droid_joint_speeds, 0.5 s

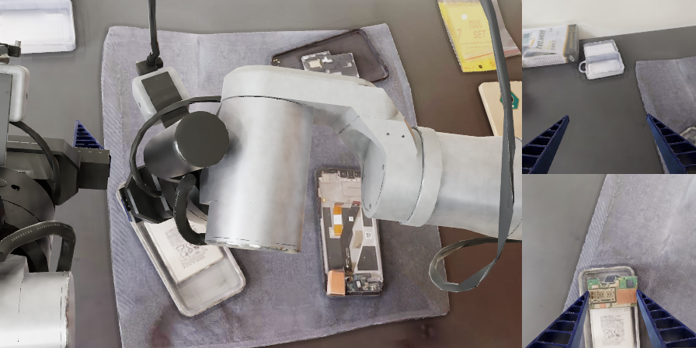R joints -69 -9 70 -72 -42 74 -29, 386 89 38, 33 12 -94, 33 -94 0, 63. L joints 4 9 1 -118 13 52 95, 441 234 97, 81 -9 -58, -12 -99 -1, 103. Camera 157 194 705, 32 -29 -90, -15 -96 25

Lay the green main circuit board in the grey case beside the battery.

[-0.02, 0.04, 0.01, 0.08, -0.03, -0.05, -0.06, 0.49, 0.00, 0.00, 0.00, 0.00, 0.00, 0.00, 0.00, 0.00]
